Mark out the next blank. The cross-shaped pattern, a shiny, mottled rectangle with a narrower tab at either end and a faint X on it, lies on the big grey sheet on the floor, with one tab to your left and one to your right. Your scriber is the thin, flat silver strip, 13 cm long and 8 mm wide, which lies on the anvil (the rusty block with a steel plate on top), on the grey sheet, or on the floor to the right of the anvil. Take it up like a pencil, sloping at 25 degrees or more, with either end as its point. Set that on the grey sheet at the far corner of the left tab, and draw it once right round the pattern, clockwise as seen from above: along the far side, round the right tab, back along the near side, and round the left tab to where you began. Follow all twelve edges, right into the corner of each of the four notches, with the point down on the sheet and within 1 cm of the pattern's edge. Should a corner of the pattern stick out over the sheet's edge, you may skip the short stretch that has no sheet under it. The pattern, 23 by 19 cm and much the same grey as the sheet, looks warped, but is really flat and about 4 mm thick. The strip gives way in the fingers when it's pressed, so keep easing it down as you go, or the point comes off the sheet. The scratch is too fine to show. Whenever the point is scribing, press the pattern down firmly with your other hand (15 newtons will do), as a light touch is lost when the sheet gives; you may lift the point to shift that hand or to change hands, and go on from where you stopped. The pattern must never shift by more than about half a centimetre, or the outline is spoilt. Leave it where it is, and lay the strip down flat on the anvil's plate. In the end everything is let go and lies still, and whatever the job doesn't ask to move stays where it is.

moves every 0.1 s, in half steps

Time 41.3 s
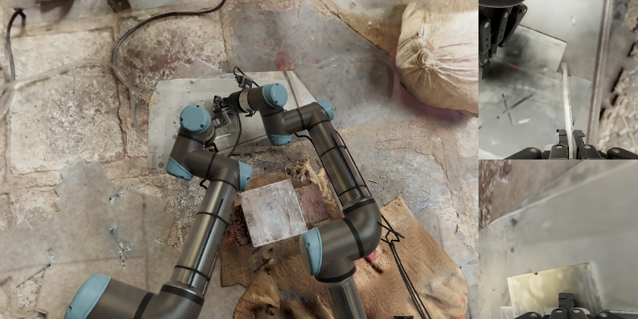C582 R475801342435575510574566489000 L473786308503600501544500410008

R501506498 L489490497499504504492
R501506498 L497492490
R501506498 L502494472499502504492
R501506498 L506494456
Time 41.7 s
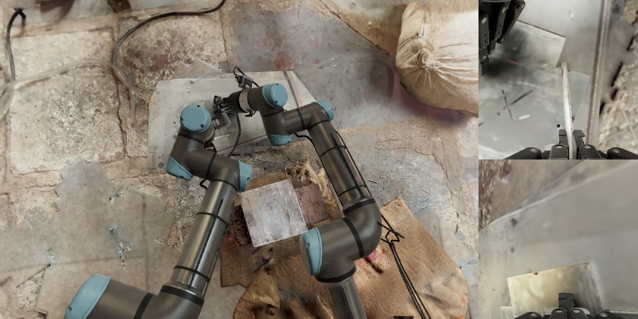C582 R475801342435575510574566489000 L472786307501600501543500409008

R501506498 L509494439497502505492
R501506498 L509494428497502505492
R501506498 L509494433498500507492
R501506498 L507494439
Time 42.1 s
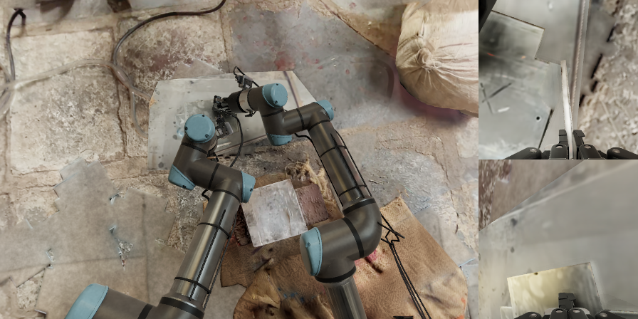C582 R475801342435575510574566489000 L473786300499600499542500409008

R501506498 L491496457
R501506498 L477498472
R501506498 L451500482
R501506498 L427502487501500498492
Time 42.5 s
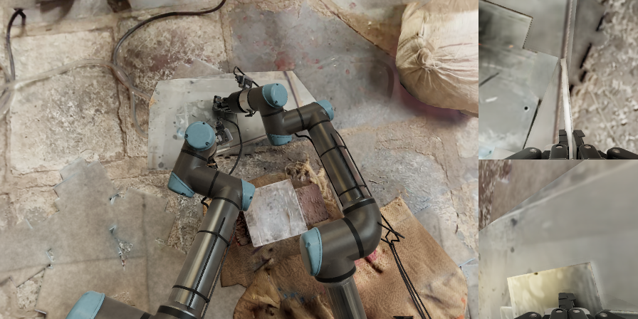C582 R475801342435575510574566489000 L471786294497600499542500409008

R501506498 L398504489503500495492
R501506498 L380506490505500494492
R501506498 L367508490504500493492
R501506498 L360508488504500493492
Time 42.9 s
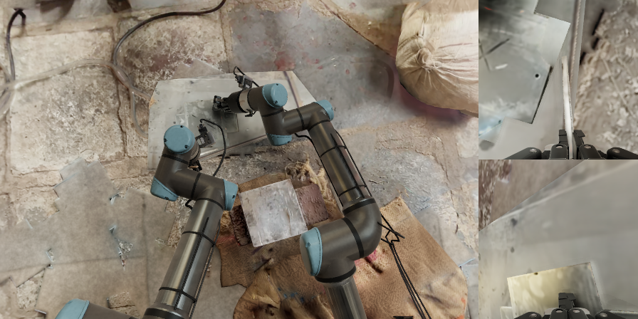C582 R475801342435575510574566489000 L458788293499600500542500409008

R501506498 L359508489504500493492
R501506498 L358508487504500493492
R501506498 L369510488504500493492
R501506498 L379514489
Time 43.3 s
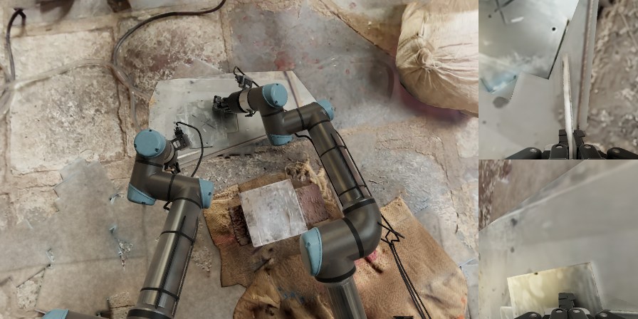C582 R475801342435575510574566489000 L441789291502600501542500409008

R501506498 L405510491
R501506498 L427506495
R501506498 L454502499500498500492
R501506498 L471500502500496500492
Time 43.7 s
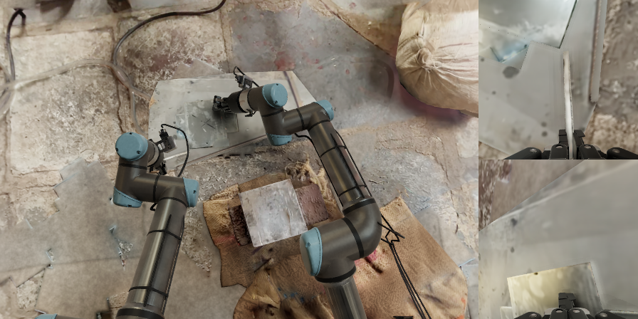C582 R475801342435575510574566489000 L431791290503600501542500409008

R501506498 L483500512499498502492
R501506498 L487498519
R501506498 L489498541499500504492
R501506498 L489498560
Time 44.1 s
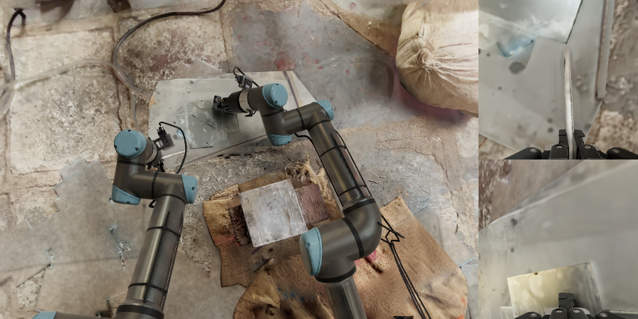C582 R475801342435575510574566489000 L430791293502600500543500410008

R501506498 L492498563499504504492
R501506498 L493498561497506505492
R501506498 L494498544497502505492
R501506498 L496498528
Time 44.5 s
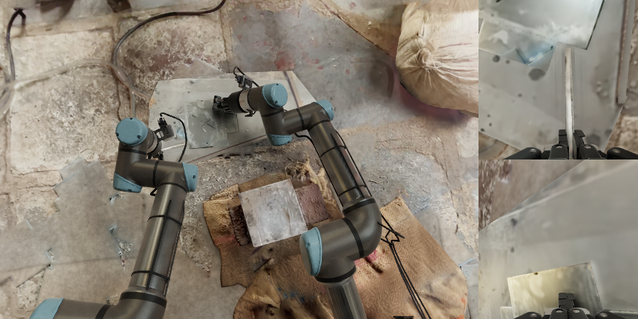C582 R475801342435575510574566489000 L429791299500600499541500409008

R501506498 L488496514499498504492
R501506498 L476496505499496504492
R501506498 L455496497498496507492
R501506498 L435498493498496507492
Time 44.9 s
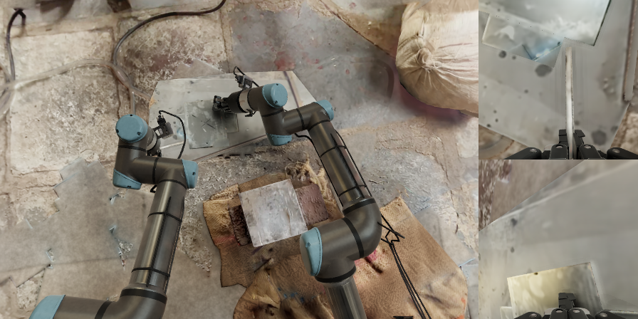C582 R475801342435575510574566489000 L427791300498600499542500409008

R501506498 L433498493498498507492
R501506498 L439498493498498507492
R501506498 L456498499497498505492
R501506498 L471498502499496504492
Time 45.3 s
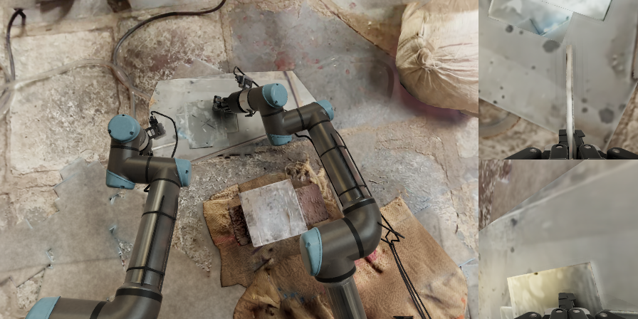C582 R475801342435575510574566489000 L419791299494600497543500410008

R501506498 L483498507499498502492
R501506498 L489498512499500502492
R501506498 L490496530499502504492
R501506498 L491496547
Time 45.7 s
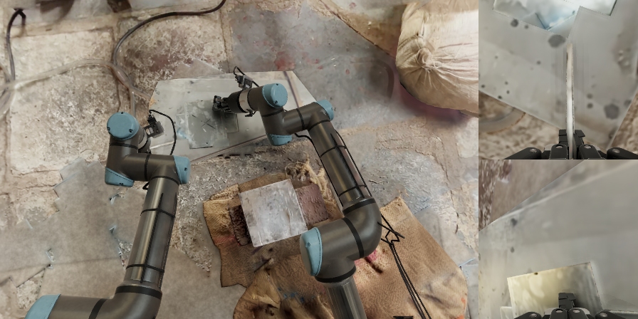C582 R475801342435575510574566489000 L418791300493600496543500410008

R501506498 L489496572497500505492
R501506498 L488498591498500507492
R501506498 L486498607496498507492
R501506498 L485498615496498507492
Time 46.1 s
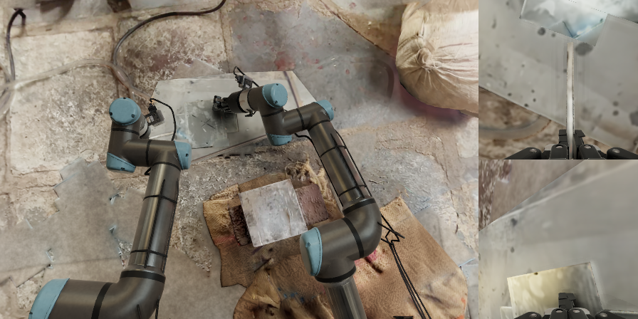C582 R475801342435575510574566489000 L417791311490599495543500410008

R501506498 L486498611498498507492
R501506498 L488498604498498507492
R501506498 L490498583498498507492
R501506498 L493498565
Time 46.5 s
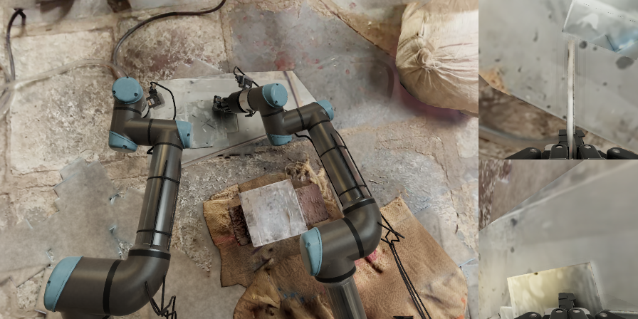C582 R475801342435575510574566489000 L415791323487599494544500410008

R501506498 L494484544
R501506498 L497468530504500501492
R501506498 L499470519
R501506498 L499474511
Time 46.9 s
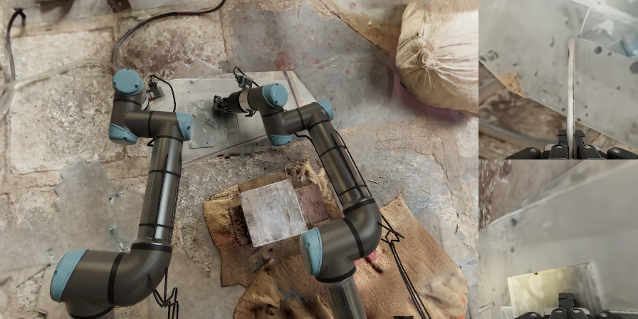C582 R475801342435575510574566489000 L415789328486599494544500410008

R501506498 L500482506
R501506498 L499484504
R501506498 L499486504
R501506498 L499490504
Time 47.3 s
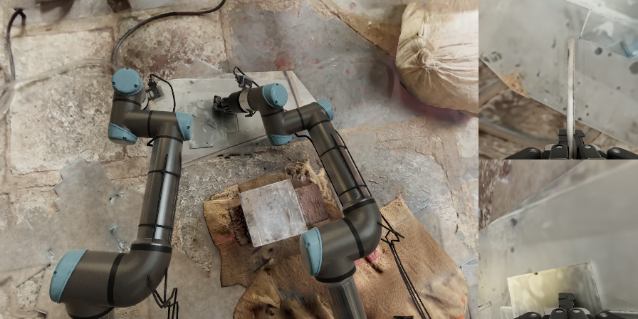C582 R475801342435575510574566489000 L415788328486599495544501410008

R501506498 L499492502
R501506498 L499494502
R501506498
R501506498
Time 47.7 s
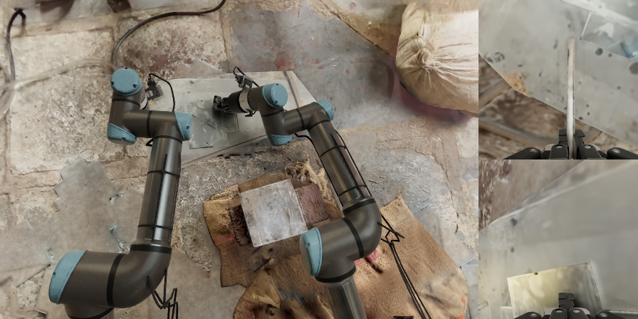C582 R475801342435575510574566489000 L415787328487599495544502410008

R501506498
R501506498
R501506498
R501506498
R501506498
R501506498
R501506498 L499504498
R502494499 L518484482499500498492
R501482502502500499500 L536466468501502496492
R534444496 L566430442503506489492
R569406492 L593400421505508484492
R604372491 L613382403507510481492
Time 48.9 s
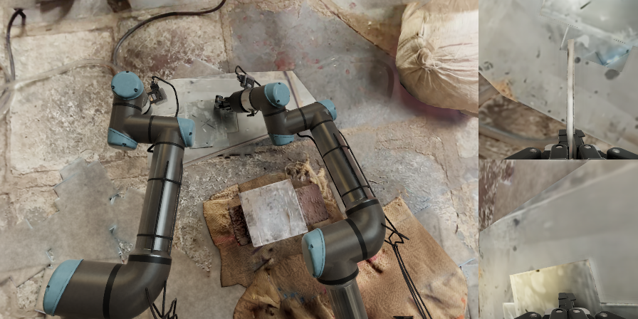C582 R478797341435575510575566489000 L421780323490599496542501409008

R629356492 L626372391508510479492
R644354494 L637378381508510479492
R656354497 L644386375508510479492
R661358499 L650404367506510479492
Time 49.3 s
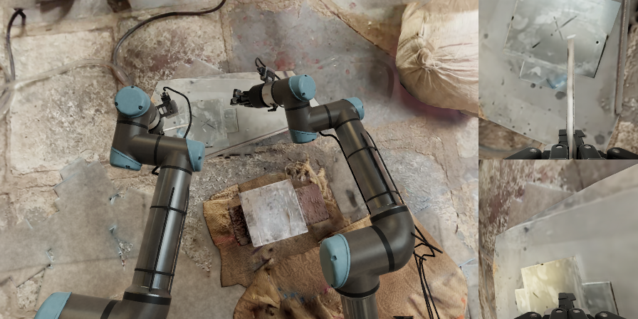C582 R495780341435575511574566489000 L437765309499600500538500408008

R663358501 L657418362506510479492
R666360502 L659434357507510481492
R666360504 L663444354507508481492
R626392501 L665452354507508481492
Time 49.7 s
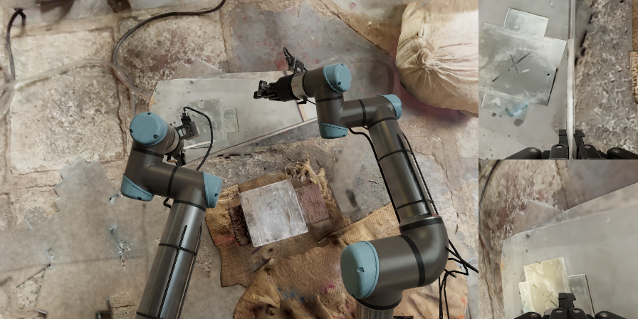C582 R514764341435575511574566489000 L457756292507600502535500406008

R588426500 L666456351505508484492
R550456499 L666458351505508484492
R525476499 L666458351505508484492
R512486498 L666458351505508484492
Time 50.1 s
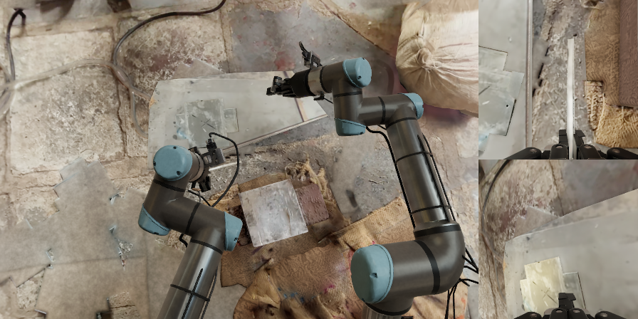C582 R522757342435575511574566489000 L477751275514599504531500405008

R506490498 L666458351505508484492
R504492499 L663468354505508484492
R502496499 L659476356505508484492
L639504374504506486492
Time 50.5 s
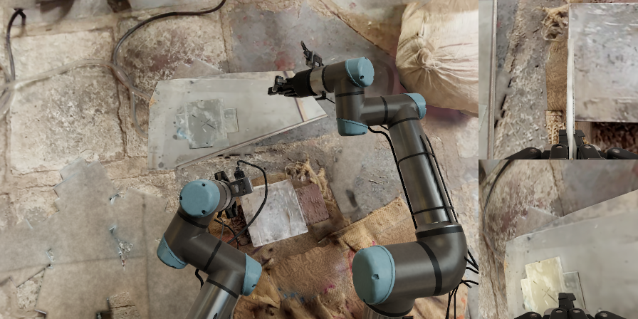C582 R523756341435575511574566489000 L497747258521598506528500404008

L621530388503504491492
L593546413502502493492
L572552434
L549546454
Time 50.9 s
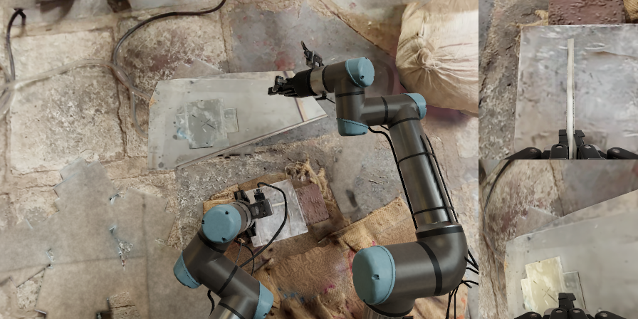C582 R523756341435575511574566489000 L509751246524597507527500404008

L534538467
L521526479
L513516488
L506510494
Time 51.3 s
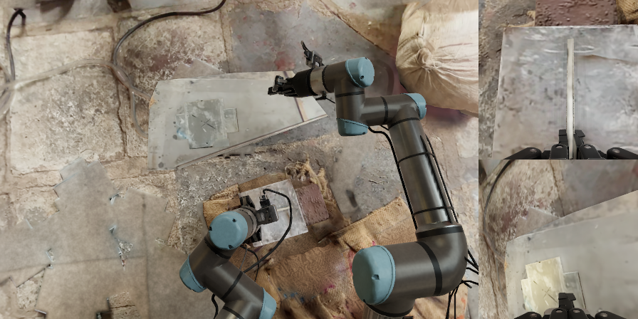C582 R523756341435575511574566489000 L512754243525597507527500404008

L503506497
L501504498
hold
hold
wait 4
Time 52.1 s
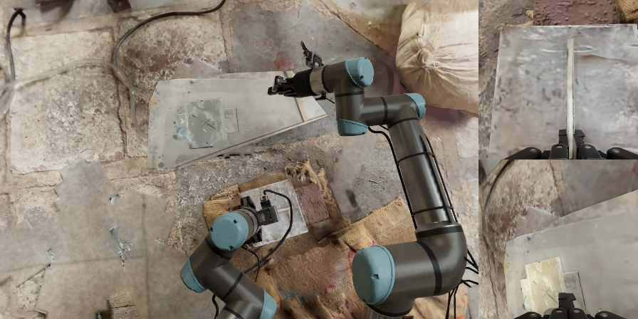C582 R523756341435575511574566489000 L513755243525597507527500404008

L500500500500500500532
L500500500500500500532
L500500500500500500532
L500500500500500500532
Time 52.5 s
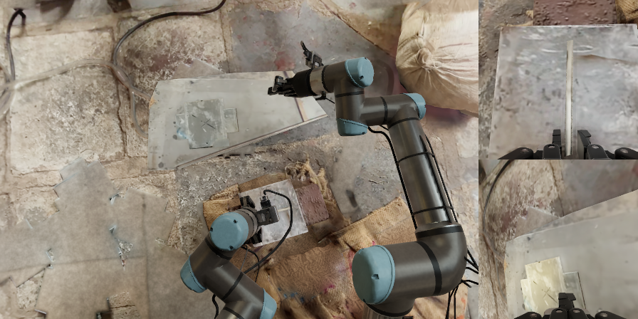C582 R523756341435575511574566489000 L513755243525597507527500404026

L500500500500500500520
L500500500500500500506
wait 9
L494474500
L487450498
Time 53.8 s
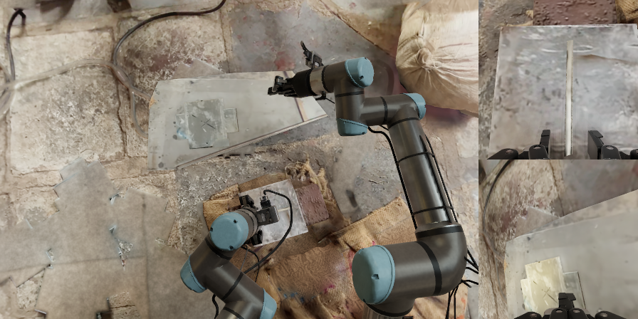C582 R523756341435575511574566489000 L513755243524597507527500404040

L480404496
L473366494
L470338492
L468320491
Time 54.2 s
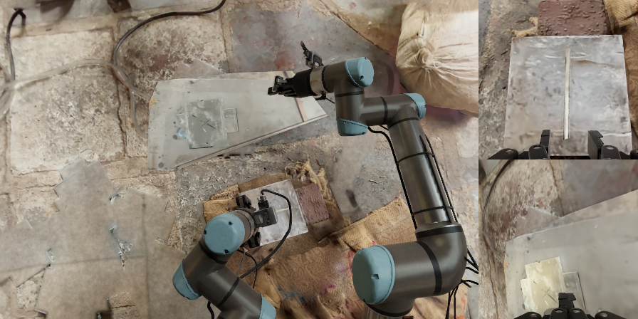C582 R523756341435575511574566489000 L510741242524597507527500404040

L475358493
L482400495
L489442497
L493468498
